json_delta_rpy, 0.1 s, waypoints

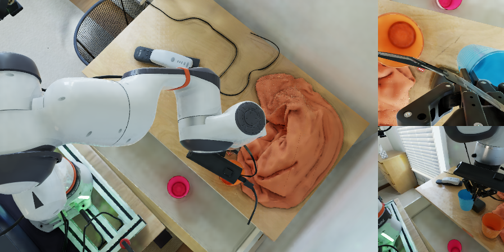R 376 -224 133, -8 16 -98, -28 95 17, 5. Camera 163 -351 1281, 17 17 -97, 72 -69 0

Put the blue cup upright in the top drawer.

{"arm": {"position": {"x": -28.0, "y": -21.9, "z": 2.9}, "rotation": {"roll": -1.6, "pitch": -2.0, "yaw": -2.2}, "grip": 0.00}}
